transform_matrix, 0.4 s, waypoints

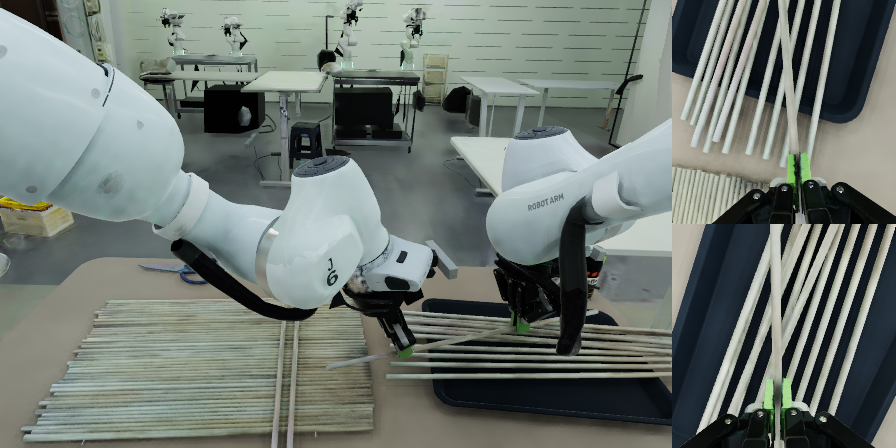R 494 -341 77, 5 -16 -99, -96 -29 0, 6. L 425 -125 79, 13 -37 -92, -96 -29 -2, 6. Camera -89 -15 554, 89 0 -45, 1 -100 2
right matrix: 0.287 -0.957 0.048 0.494 -0.943 -0.291 -0.160 -0.341 0.167 0.000 -0.986 0.077; gripper: 0.006
left matrix: 0.260 -0.957 0.129 0.425 -0.883 -0.290 -0.371 -0.125 0.392 -0.018 -0.920 0.079; gripper: 0.006

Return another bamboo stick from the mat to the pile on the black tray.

right matrix: -0.035 -0.999 -0.006 0.471 -0.985 0.036 -0.171 -0.437 0.171 0.000 -0.985 0.067; gripper: 0.000
left matrix: -0.041 -0.999 -0.012 0.479 -0.919 0.043 -0.391 -0.211 0.391 -0.005 -0.920 0.069; gripper: 0.000
